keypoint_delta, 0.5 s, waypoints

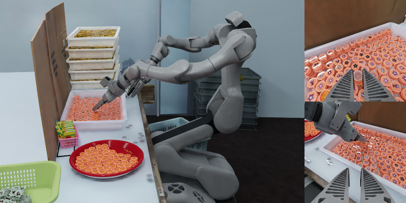R -129 697 2039, -55 74 -38, -56 0 83, 33. L -333 758 1961, -66 69 29, 40 0 92, 25. Camera 833, 0 34 94, 100 0 0

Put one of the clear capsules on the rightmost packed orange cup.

R500500500498501504503501496 L500507501496501494502500507
